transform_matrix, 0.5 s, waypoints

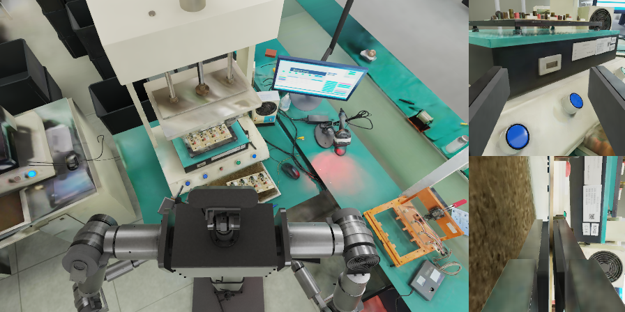R 312 -95 80, 88 38 -29, 30 2 95, 2. L 343 203 114, 93 -36 7, -36 -93 0, 40. Camera -172 -17 1401, 48 -2 -88, -1 -100 1
right matrix: -0.367 0.304 0.879 0.312 0.925 0.022 0.379 -0.095 0.096 0.952 -0.290 0.080; gripper: 0.002
left matrix: -0.065 -0.362 0.930 0.343 0.024 -0.932 -0.362 0.203 0.998 -0.001 0.070 0.114; gripper: 0.040

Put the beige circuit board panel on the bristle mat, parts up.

right matrix: -0.416 0.298 0.859 0.324 0.909 0.122 0.398 -0.064 0.014 0.947 -0.322 0.035; gripper: 0.000
left matrix: -0.066 -0.362 0.930 0.343 0.023 -0.932 -0.361 0.203 0.998 -0.002 0.070 0.114
